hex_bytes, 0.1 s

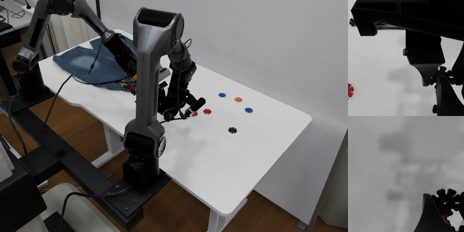R -11 693 804, -18 98 12, -61 -2 -79, 31. L -36 677 818, 58 66 -48, -62 -2 -78, 19. Camera 794, 0 66 76, 100 0 0

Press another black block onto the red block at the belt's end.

800800800800800800FFF7F9802800800800800CD0
